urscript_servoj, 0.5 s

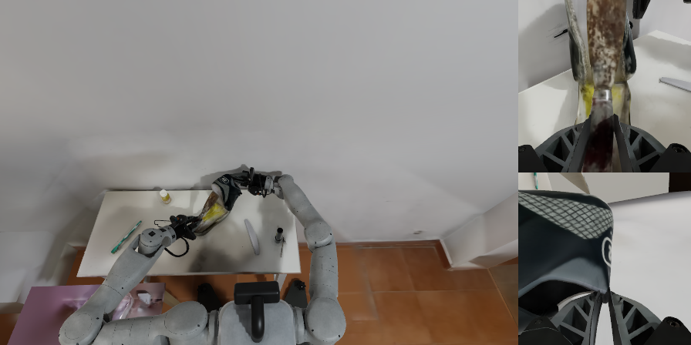R joints -7 -77 -18 -35 2 -57 -20, 621 97 179, 21 98 4, 16 -8 98, 8. L joints 34 4 -19 -116 -76 16 -19, 451 241 97, 63 -56 -53, -66 -75 0, 23. Camera -81 13 1212, 57 -4 -82, -4 -100 2
servoj([-0.1281, -1.3490, -0.3181, -0.6107, 0.0347, -0.9903, -0.3538]) # right
rq_move(230) # right
servoj([0.5885, 0.0715, -0.3254, -2.0224, -1.3251, 0.2827, -0.3300]) # left
rq_move(184) # left

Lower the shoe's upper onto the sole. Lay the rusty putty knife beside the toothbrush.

servoj([-0.1048, -1.3220, -0.3228, -0.6793, 0.0146, -0.9421, -0.3494]) # right
rq_move(255) # right
servoj([0.5522, 0.2905, -0.3862, -2.0203, -1.4153, 0.4913, -0.4153]) # left
rq_move(255) # left
